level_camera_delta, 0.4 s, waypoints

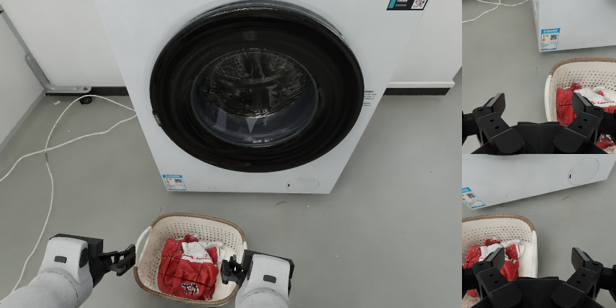R 41 676 208, -1 76 66, 97 16 -16, 85. L -291 666 247, 9 72 69, 99 1 -13, 85. Camera 934, -1 79 62, 100 2 0

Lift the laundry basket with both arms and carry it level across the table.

R485503474497498502501 L514511481497502499501
